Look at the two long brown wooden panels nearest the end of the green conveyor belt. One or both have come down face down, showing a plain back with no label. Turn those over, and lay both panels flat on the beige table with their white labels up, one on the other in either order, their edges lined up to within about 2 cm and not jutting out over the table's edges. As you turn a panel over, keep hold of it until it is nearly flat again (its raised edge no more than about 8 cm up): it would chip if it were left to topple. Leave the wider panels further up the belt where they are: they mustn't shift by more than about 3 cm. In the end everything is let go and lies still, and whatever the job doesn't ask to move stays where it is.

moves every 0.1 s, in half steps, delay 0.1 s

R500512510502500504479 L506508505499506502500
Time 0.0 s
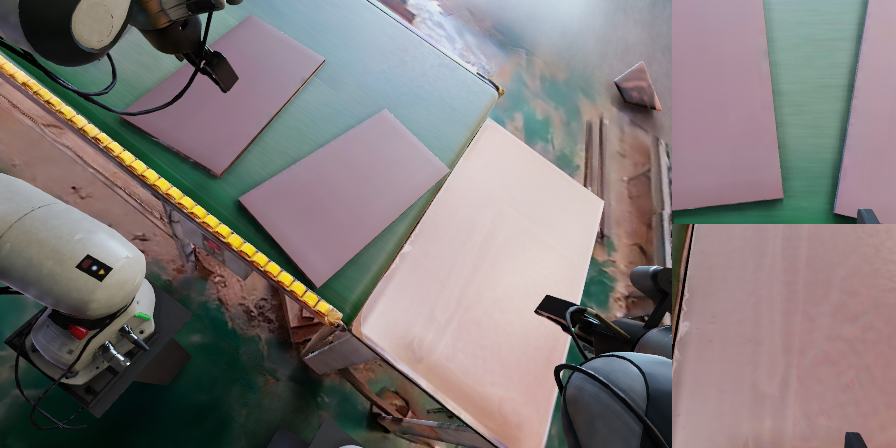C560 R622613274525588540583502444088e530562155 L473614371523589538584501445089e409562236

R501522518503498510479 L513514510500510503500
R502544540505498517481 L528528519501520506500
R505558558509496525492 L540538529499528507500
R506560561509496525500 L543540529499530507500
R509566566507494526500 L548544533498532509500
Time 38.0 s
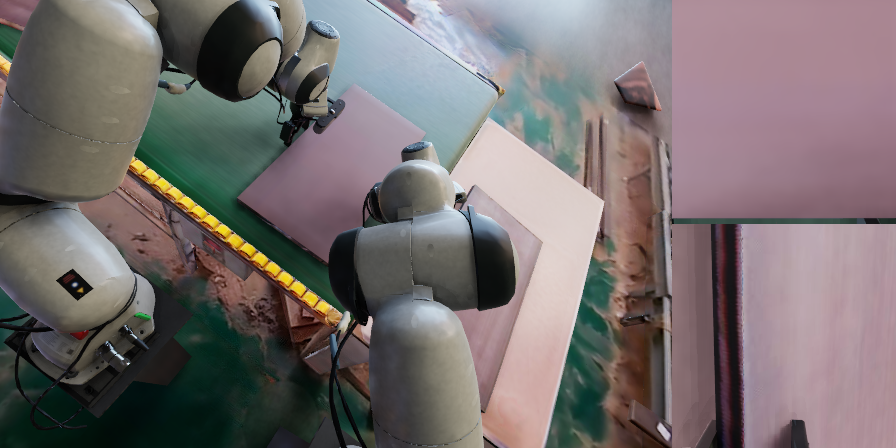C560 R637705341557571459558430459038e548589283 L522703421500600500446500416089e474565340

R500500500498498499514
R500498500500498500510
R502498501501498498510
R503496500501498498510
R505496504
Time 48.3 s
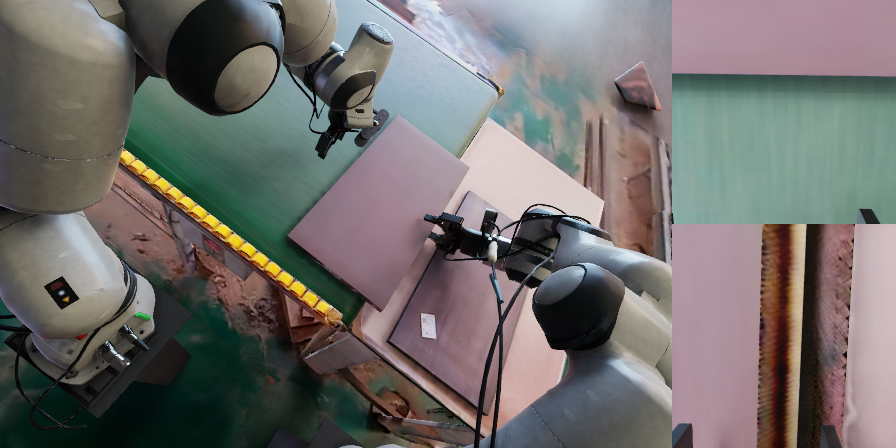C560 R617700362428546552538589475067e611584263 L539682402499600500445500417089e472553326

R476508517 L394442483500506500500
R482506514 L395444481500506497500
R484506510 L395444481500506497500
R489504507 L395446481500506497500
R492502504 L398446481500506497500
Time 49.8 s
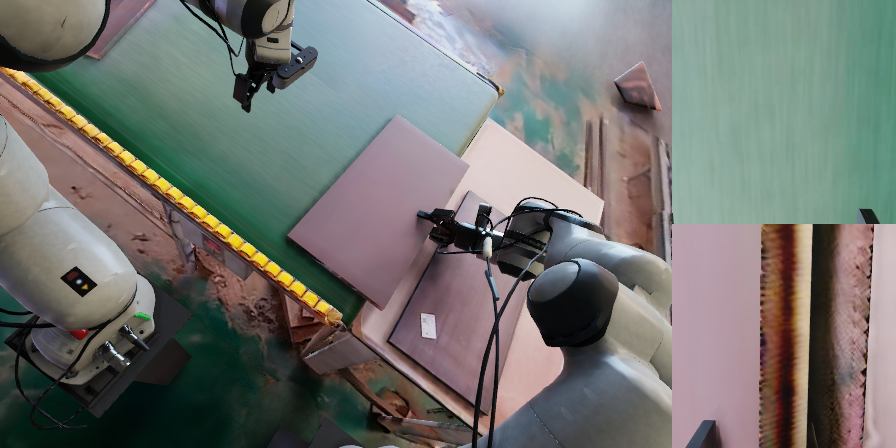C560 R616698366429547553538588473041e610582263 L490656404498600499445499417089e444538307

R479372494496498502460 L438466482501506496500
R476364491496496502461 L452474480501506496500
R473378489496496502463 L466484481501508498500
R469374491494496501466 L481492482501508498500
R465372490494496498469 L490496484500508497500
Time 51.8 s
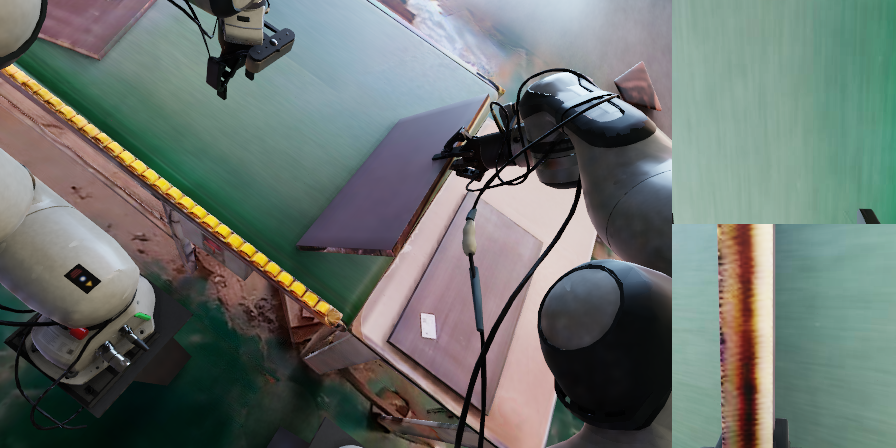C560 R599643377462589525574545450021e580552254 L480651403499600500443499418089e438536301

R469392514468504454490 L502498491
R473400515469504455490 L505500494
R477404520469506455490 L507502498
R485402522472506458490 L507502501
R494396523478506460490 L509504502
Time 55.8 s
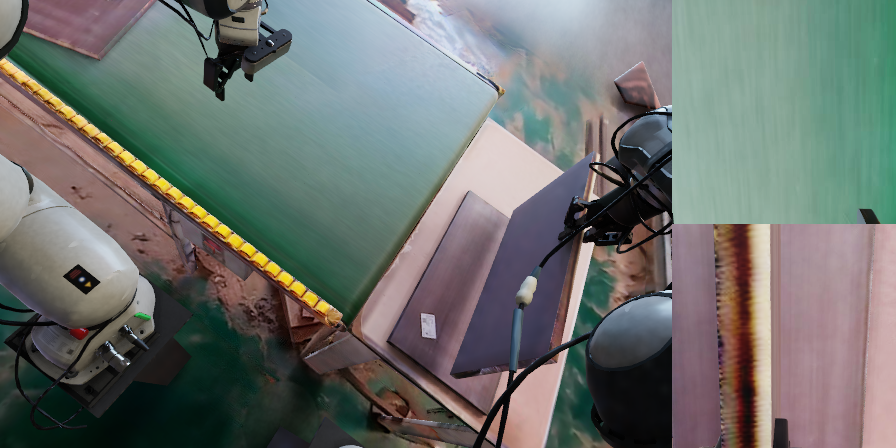C560 R668633322501600493582496443021e586547241 L480651402500600500442500418089e437536300

R554416441509496495490
R556416442509496495490
R563418440509496495490
R553418452509498495490
R558422452508498493490
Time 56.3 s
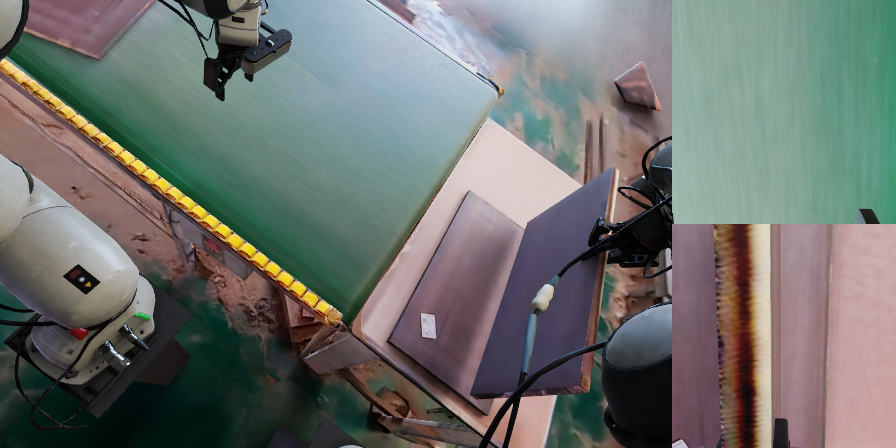C560 R680632311500600494582496443021e589547239 L480651402500600500442500418089e437536300

R566424452509498492490
R567426456509496492490
R565434462509498492490
R558440469509498492490
R545448482508498493490
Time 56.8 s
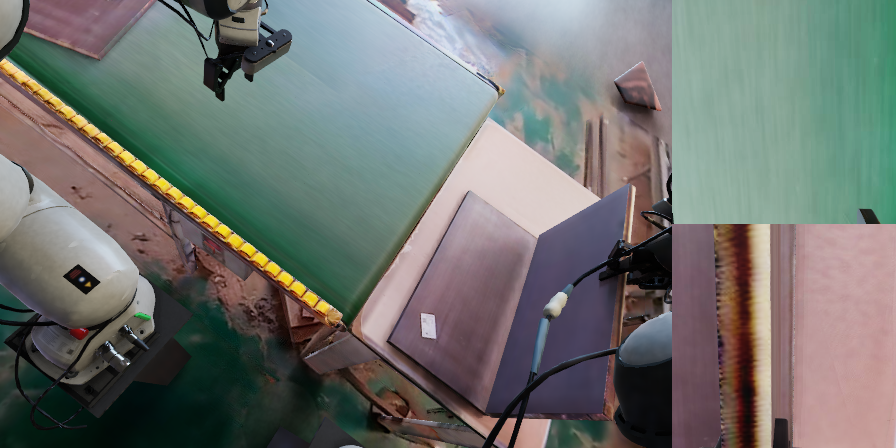C560 R689635302500600494582497443021e592548238 L480651402500600500442500418089e437536300

R532454492508496493490
R524454499506496492490
R519452502507496491490
R514446501507498491490
R511440499509498492490
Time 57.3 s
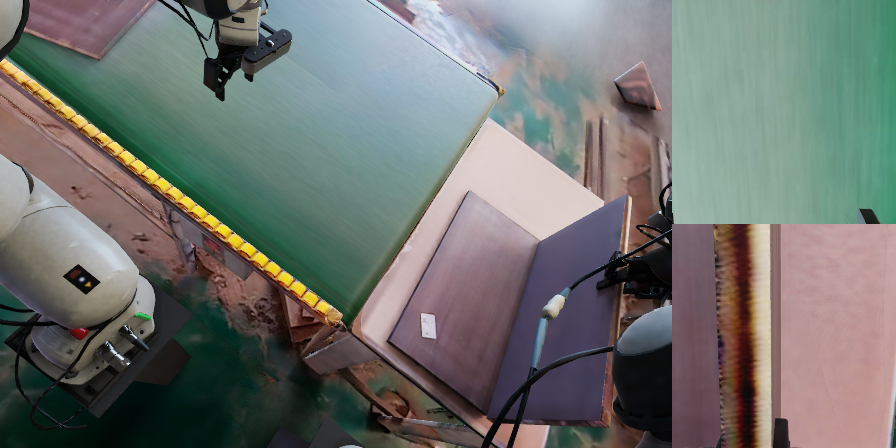C560 R692641301500600494582496443021e594550240 L480651402500600500442500418089e437536300

R507438498508498493490
R504440495508498493490
R504438495508498493490
R504444495508498493490
R504448495508498493490
R504452495508498493490
R504454495508498493490
R504454495508498493490
R504454495508498493490
R504454495508498493490
R504454495508498493490
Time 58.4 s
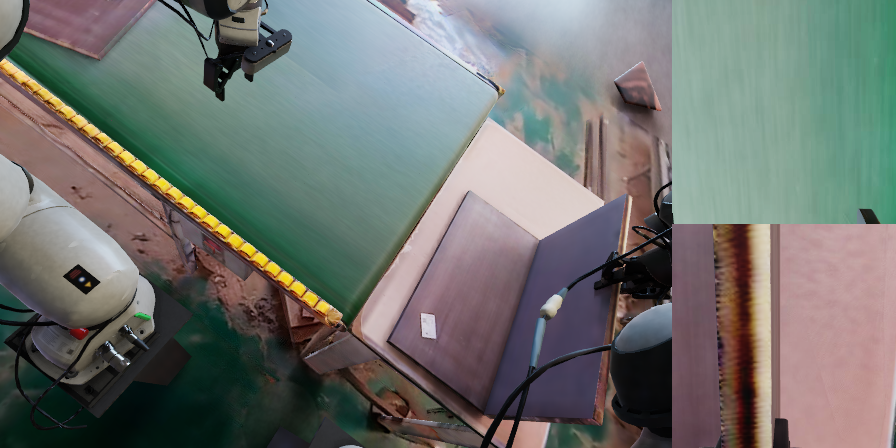C560 R693642302501600494582496443021e594550240 L480651402500600500442500418089e437536300

R504454495507498495490
R501454496507498495490
R497456498504498495490
R496458499
R494462501
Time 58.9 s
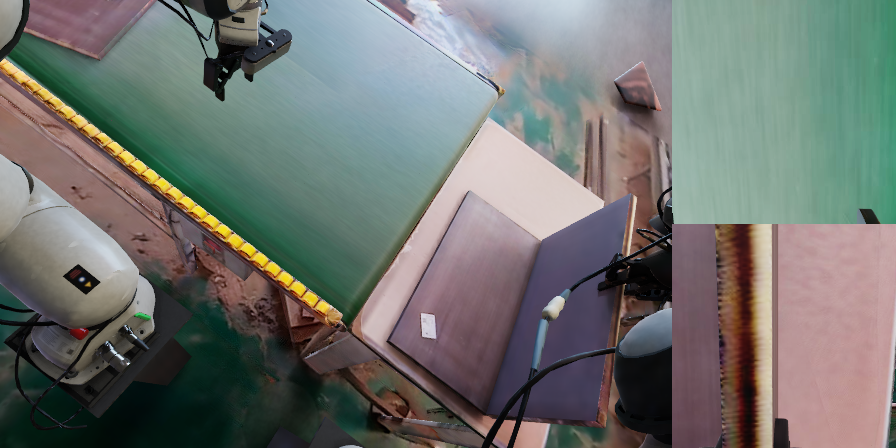C560 R694641301503600497583496444021e594549239 L480651402500600500442500418089e437536300

R494462501
R494462501
R496462499
R496462499
R496462499
R496464499
R495472496
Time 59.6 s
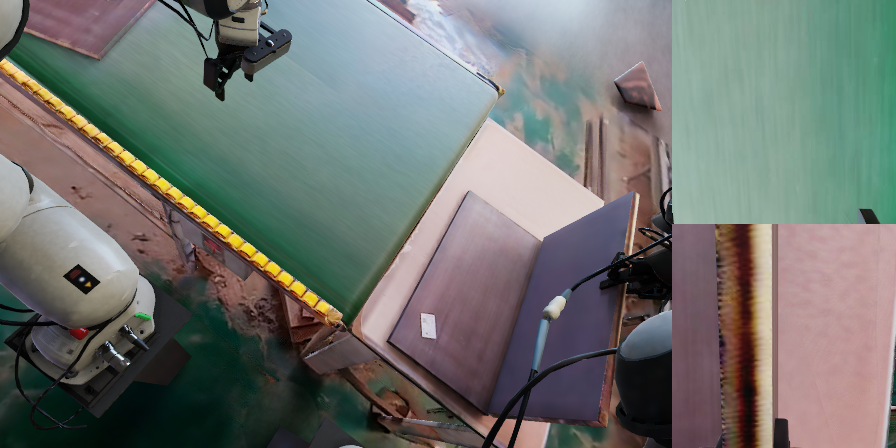C560 R694638302504600498583496444021e593548238 L480651402500600500442500418089e437536300

R494486495
R495496493
R495502493
R498504493
R499502494
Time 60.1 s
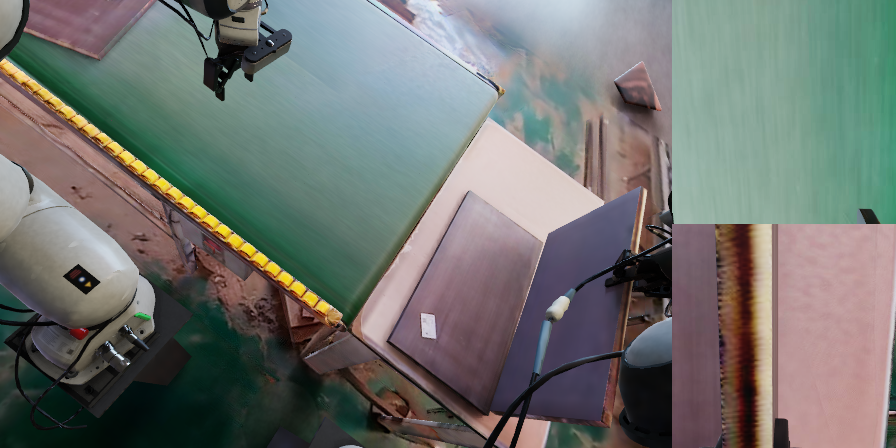C560 R693637302504600499583496444021e592547237 L480651402500600500442500418089e437536300

hold
hold
hold
hold
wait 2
R503496500
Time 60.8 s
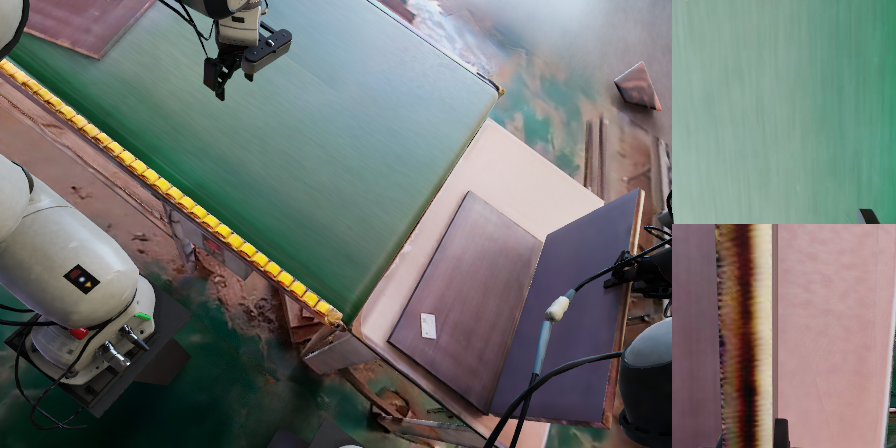C560 R692637301504600498583496444021e592547237 L480651402500600500442500418089e437536300

R504496501
R505496504
R505498504
R505498504
R505498504
R503500502
R503500502
R503500502
R504504501
R504506501
R503512500
R503516500
R503520500
R503526500
R503528500
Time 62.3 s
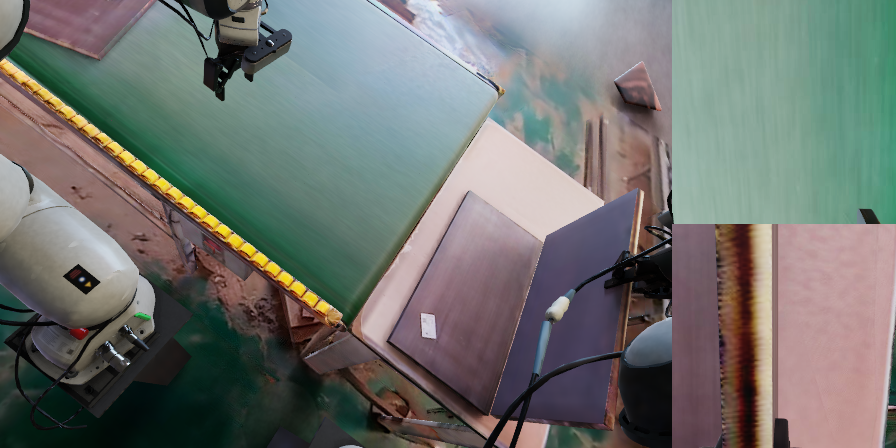C560 R692637301503600497583496444021e592547237 L480651402500600500442500418089e437536300

R504530501
R506530502
R508530503
R509530505
R508532506
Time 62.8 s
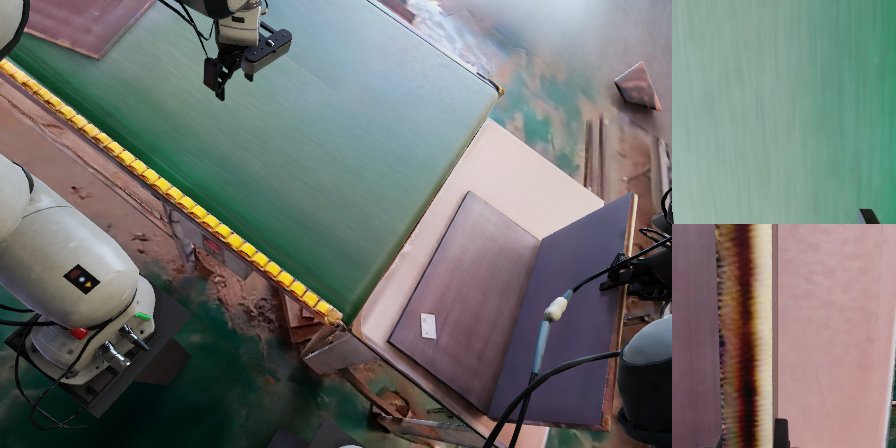C560 R692640300502600496583496444021e592548238 L480651402500600500442500418089e437536300

R507532508
R504534508
R500534513501500496490
R497536513501500493490
R490536520497502490490
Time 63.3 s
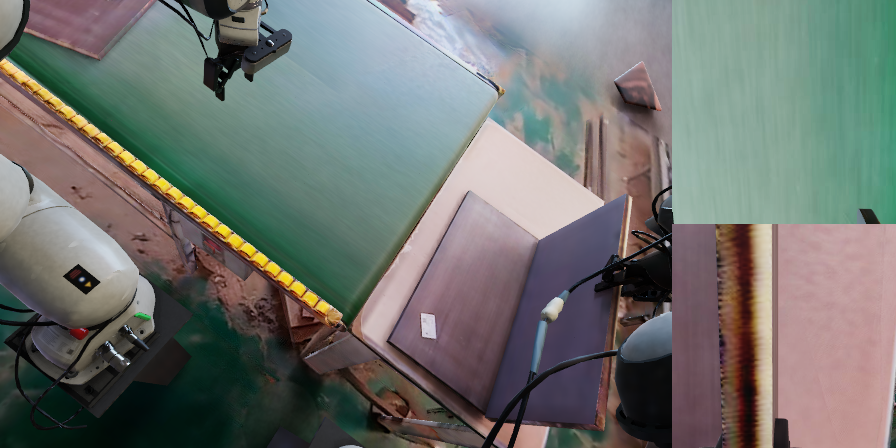C560 R691642301503600496584495445021e592548238 L480651402500600500442500418089e437536300

R481536524496502486490
R463538534490502480490
R448540540487502474490
R432546548485502470490
R422550551484502469490
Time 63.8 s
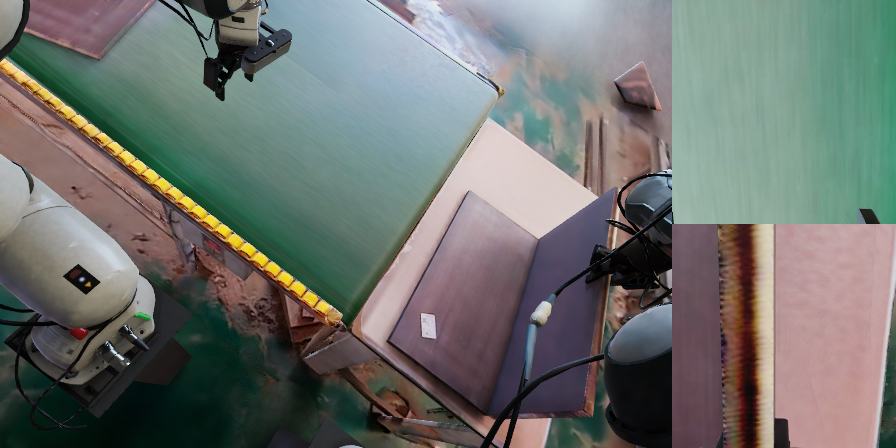C560 R686643307516598488582480446021e588547240 L480651402500600500442500418089e437536300

R435548538489502476490
R434554535487502474490
R433558534485502473490
R439556529486502476490
R434562532484500475490
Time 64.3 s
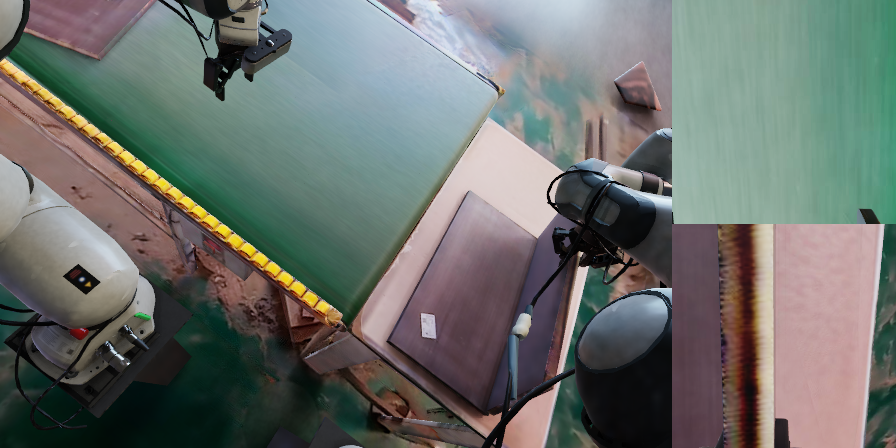C560 R674646316533592477576460449021e581546243 L480651402500600500442500418089e437536300

R434568535483500474490
R442568531484502475490
R440574531480502474490
R437580534478502473490
R445578528479502475490
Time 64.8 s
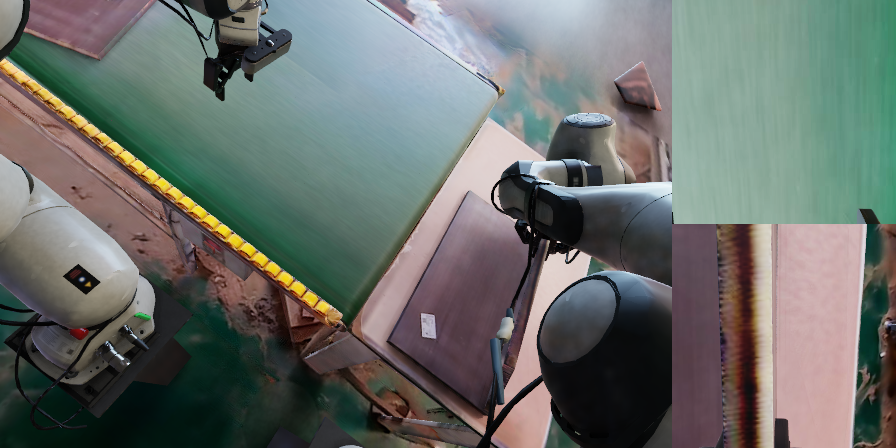C560 R663652323548582470568443454021e576548249 L480651402500600500442500418089e437536300

R444584529479502475490
R442590531477502477490
R452584526479502481490
R449594526481502485490
R448600528484500488490
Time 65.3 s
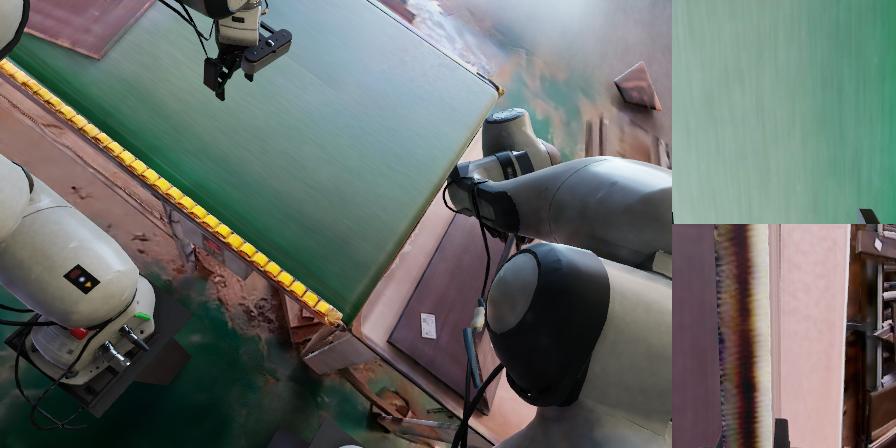C560 R653660330559571463558430458021e571554258 L480651402500600500442500418089e437536300

R457592519486500492490
R455602521490500497490
R451616523492500501490
R447630525495500503490
R442644528498500506490
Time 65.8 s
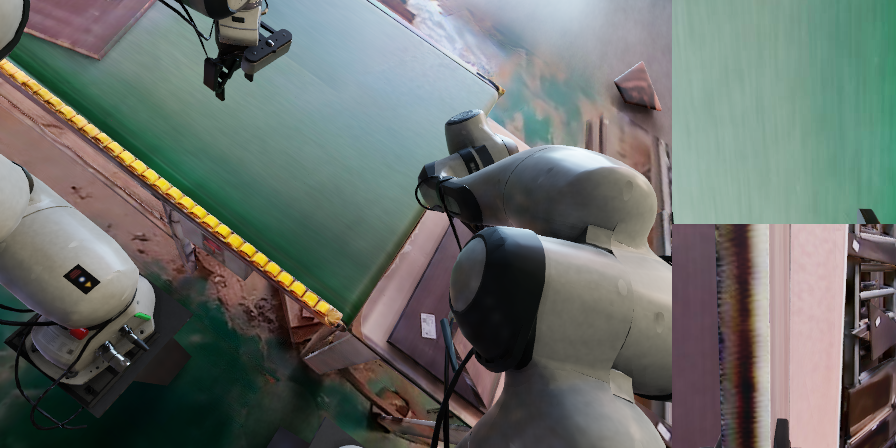C560 R648667334564565459553424463022e568560266 L480651402500600500442500418089e437536300

R451632520499502507477
R455634515498502509476
R457638512500504510475
R459642511500504510474
R460646509501504511473
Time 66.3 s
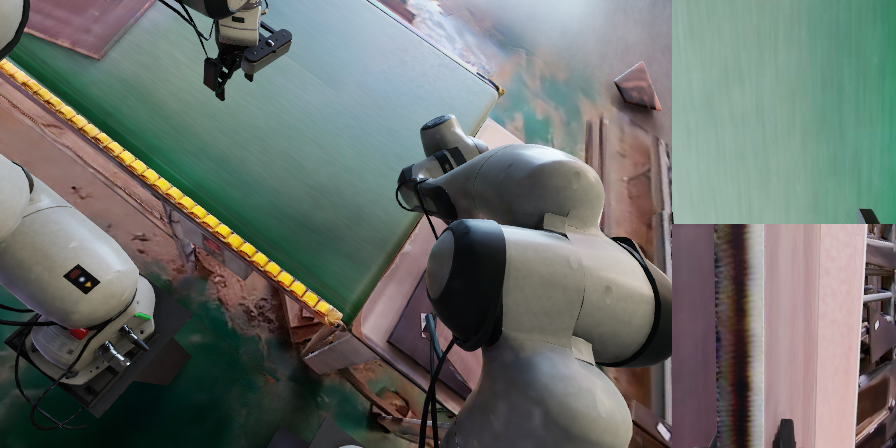C560 R642676339566564459552423464027e567566271 L480651402500600500442500418089e437536300

R466634504501504511472
R470630499501504511471
R475624496501504511470
R477622494500504513470
R479616491502504514469
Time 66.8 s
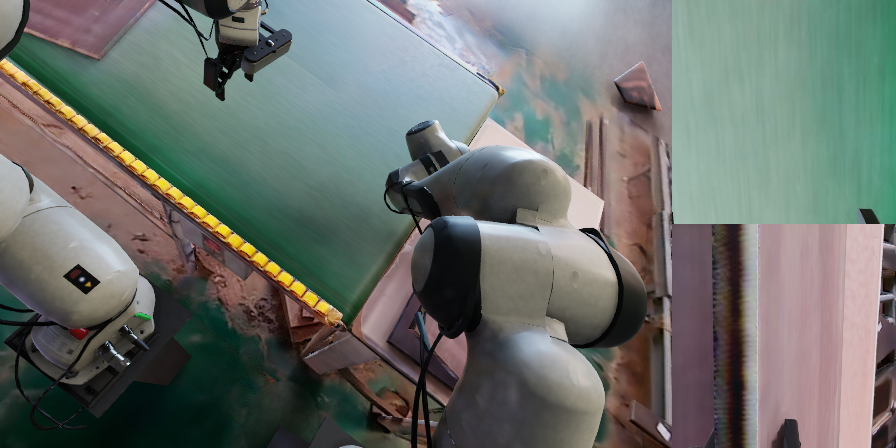C560 R639683341566563459552422464031e566571275 L480651402500600500442500418089e437536300

R479614488502504514490
R480614487502504514490
R480616487502504514490
R480616487502506514490
R481616485502506514490
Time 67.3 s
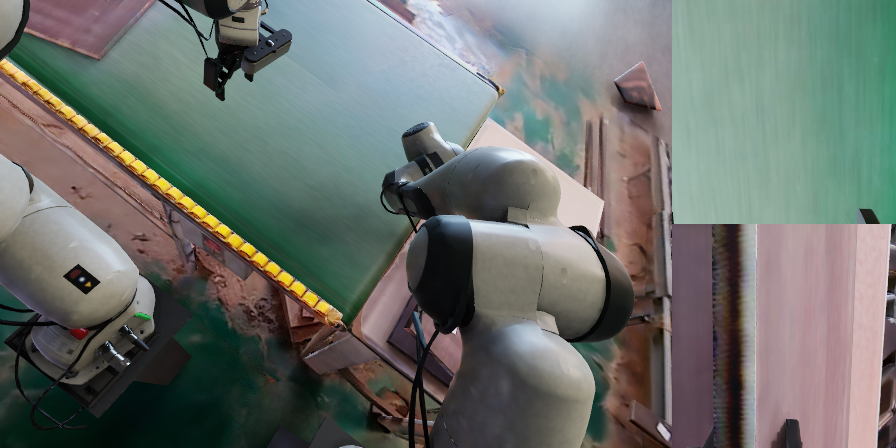C560 R639685342566563459552422465032e566573276 L480651402500600500442500418089e437536300

R481616485502504514490
R482610484502504514490
R482606481502504514490
R485604480502504514490
R485602480502504514490
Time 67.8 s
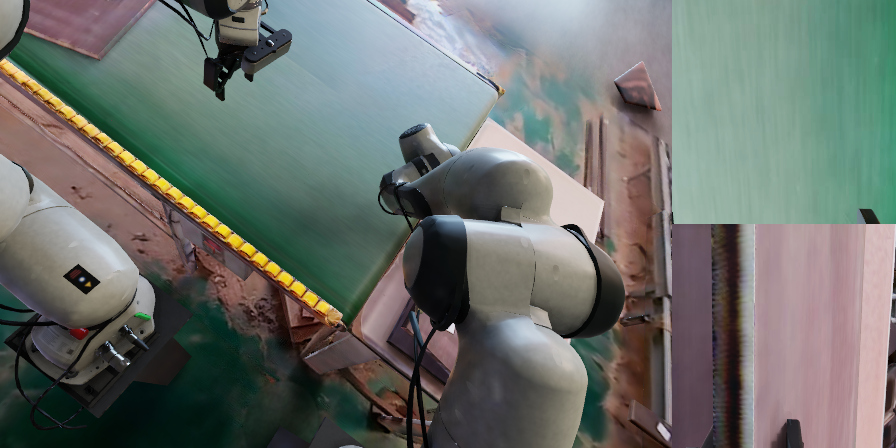C560 R638687343566563459552422465033e566575277 L480651402500600500442500418089e437536300

R485602480502504514490
R485602480502504514490
R485602480502504514490
R487592477501504511490
R495568473498506509464
R500538474496504505462
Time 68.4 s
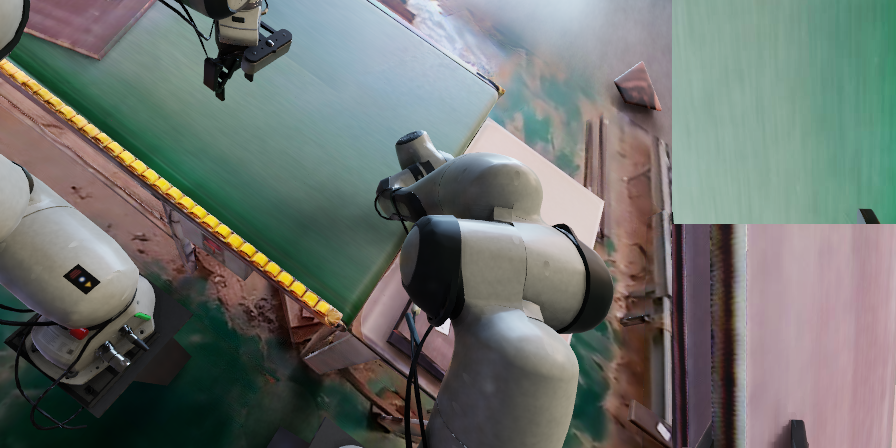C560 R636698343563567460555426463039e566578279 L480651402500600500442500418089e437536300

R503512480498504503461
R500498484497504500461
R498494486497502500460
R498494486
R498494486
R498494486
R498494486
R498494486
R498494486
R498494486
R498494486
R502494481
R507494478
R509494479
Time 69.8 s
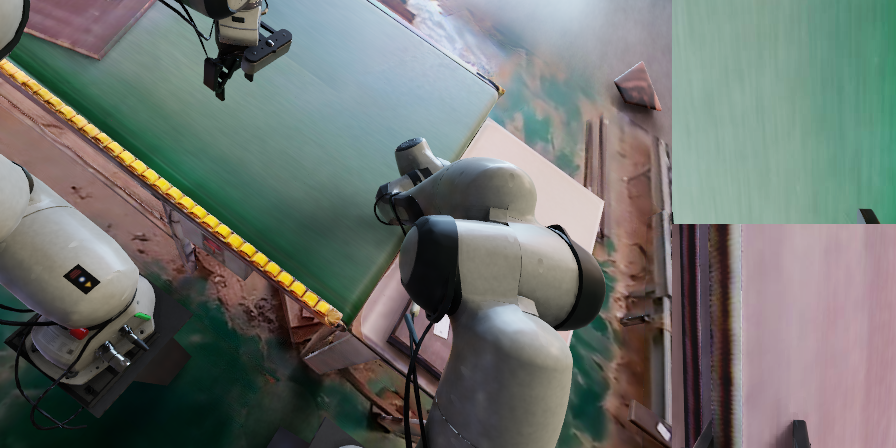C560 R637701341562567459555426462039e568580280 L480651402500600500442500418089e437536300

R510492480
R512492481
R510490485
R507490488
R505488491
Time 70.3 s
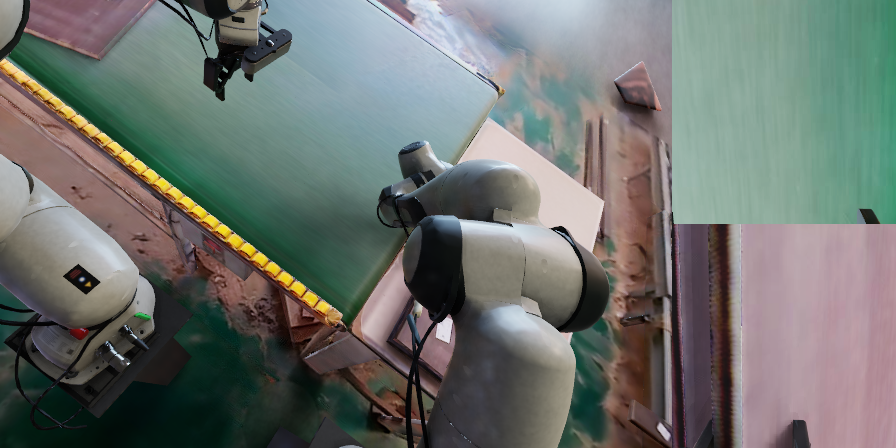C560 R639701339561567458555426462039e568579279 L480651402500600500442500418089e437536300

R502490494
R504490495
R502490497
R502490497
R502490497
R502490497
R502490497
R502490497
R502490497
R501492498
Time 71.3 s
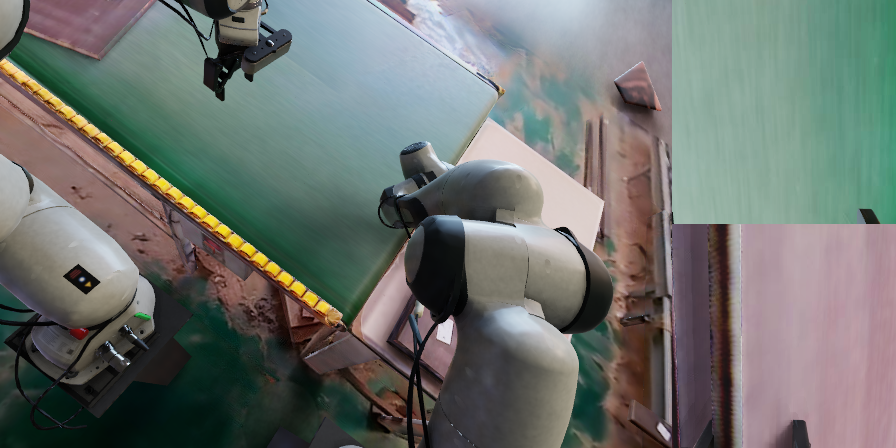C560 R639701338561567458555426462039e569579279 L480651402500600500442500418089e437536300

R503492500
R503494502
R503494502
R503496502
R503496502
R503496502
R503496502
R503496505
R503496505
R503494505498498499514
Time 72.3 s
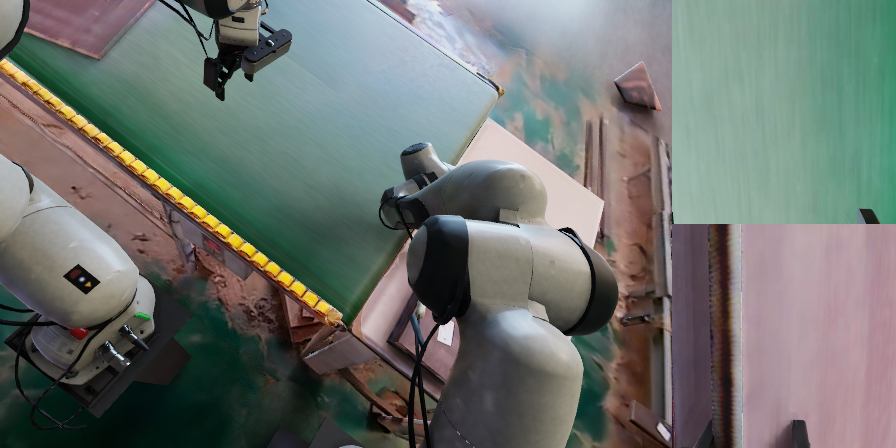C560 R639701338561567458556426462039e569578278 L480651402500600500442500418089e437536300

R505494504498498499510
R505492504498498499510
R506490502498498499510
R505488504
R505486504
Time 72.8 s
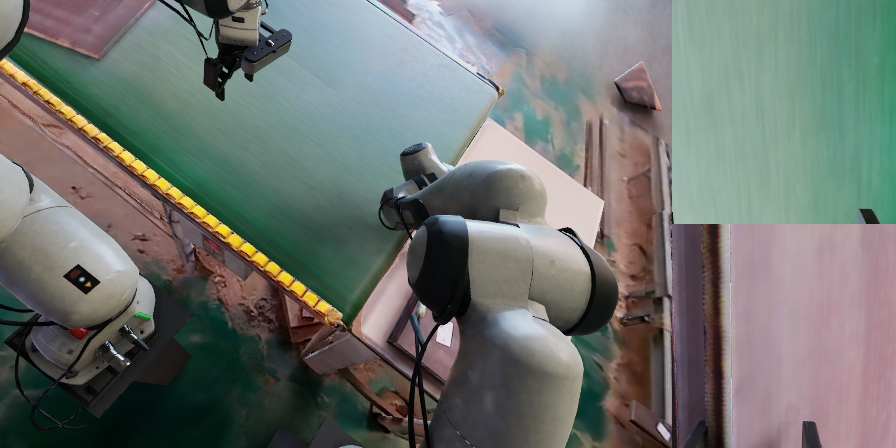C560 R638701338561568459556426462049e569577278 L480651402500600500442500418089e437536300

R498486509
R486498512
R475510516
R465518518
R458502518497498500518
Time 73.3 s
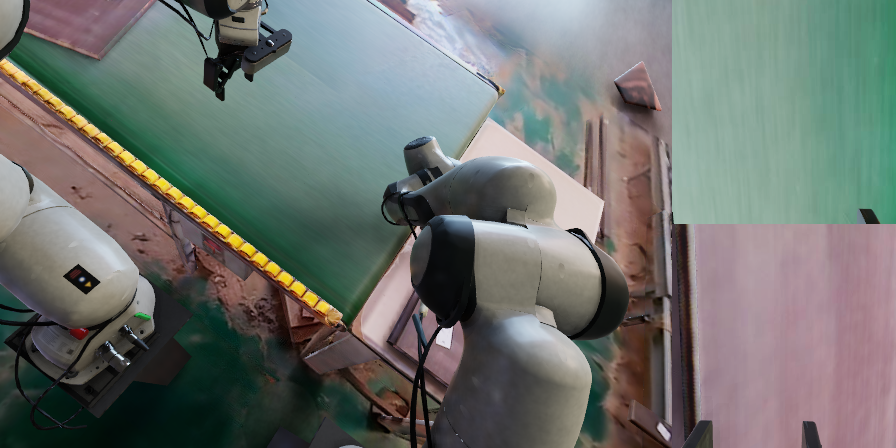C560 R638696339562567459555426462049e568575277 L480651402500600500442500418089e437536300

R452482518497500500518
R450450512497500500516
R448428502498502503507
R449422493
R453428486
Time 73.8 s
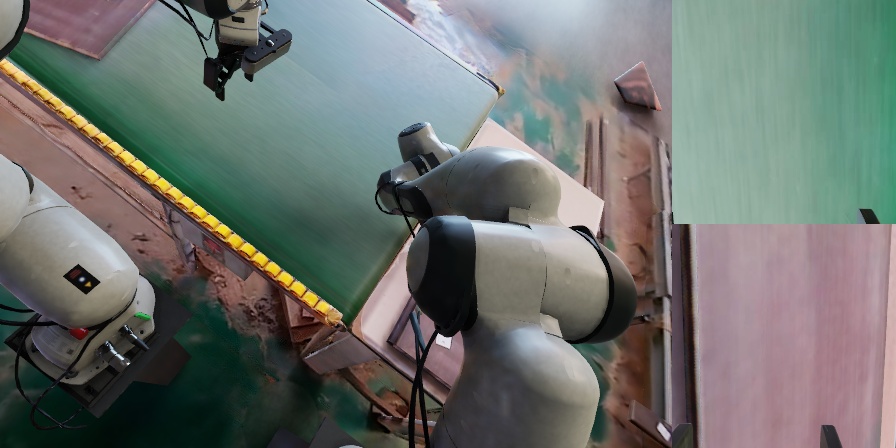C560 R632681341563566459554425462067e565569273 L480651402500600500442500418089e437536300

R459446481498500506500
R463462479496500505500
R468476480496500505500
R470482484
R475492490
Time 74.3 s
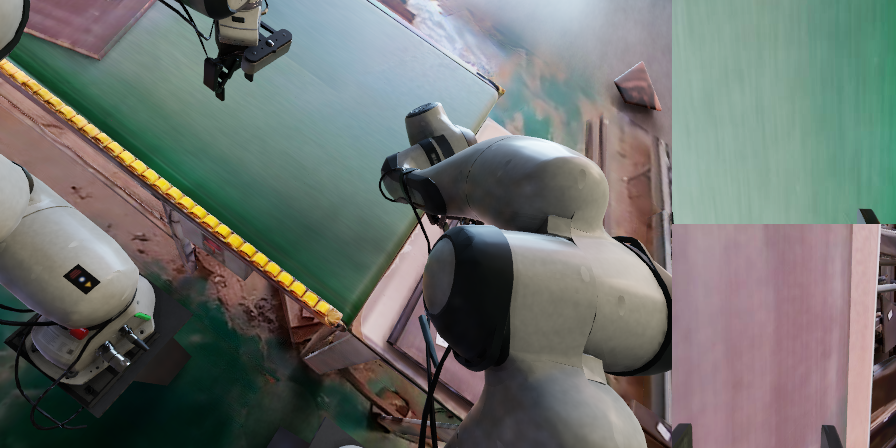C560 R629670338563567459554425461068e563561267 L480651402500600500442500418089e437536300

R477500494
R480510500
R483516502
R483520505
R484522508
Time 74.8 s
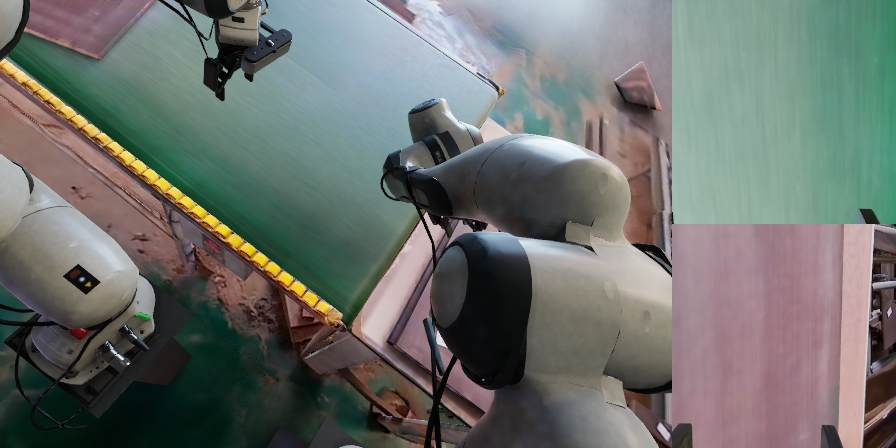C560 R628667336562567459555426461068e563558264 L480651402500600500442500418089e437536300

R485522509
R485522509
R485522509
R485522509
R485522509
R484522510
R487520510
R491518508
R495518506
R497516508
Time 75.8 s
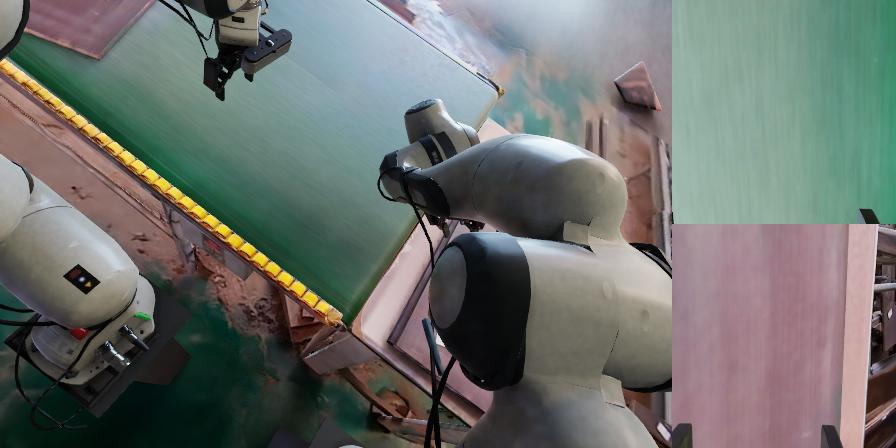C560 R626668336562567459555426463068e563558264 L480651402500600500442500418089e437536300

R497516508
R497516508
R497516508
R497516508
R497516508
R498510509
R500504510
R501500511
R500498510
